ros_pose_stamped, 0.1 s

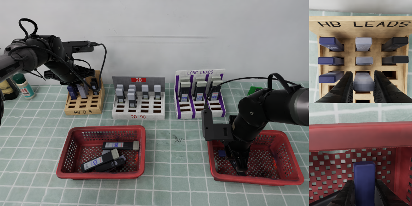R 310 -173 37, 11 -1 -99, 99 -8 12, 17. L 537 283 104, 46 2 -89, 4 -100 0, 17. Camera 18 26 553, 68 1 -73, 0 -100 -2
right_pose: {position: {x: 0.3095, y: -0.1731, z: 0.0369}, orientation: {x: 0.734, y: 0.676, z: 0.037, w: 0.044}}
right_gripper: {position: 0.0174}
left_pose: {position: {x: 0.5375, y: 0.2830, z: 0.1043}, orientation: {x: -0.972, y: -0.020, z: -0.235, w: 0.006}}
left_gripper: {position: 0.0170}

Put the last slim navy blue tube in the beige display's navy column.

right_pose: {position: {x: 0.3104, y: -0.1712, z: 0.0824}, orientation: {x: 0.734, y: 0.677, z: 0.038, w: 0.042}}
right_gripper: {position: 0.0000}
left_pose: {position: {x: 0.5375, y: 0.2830, z: 0.0934}, orientation: {x: -0.972, y: -0.020, z: -0.234, w: 0.007}}
left_gripper: {position: 0.0000}
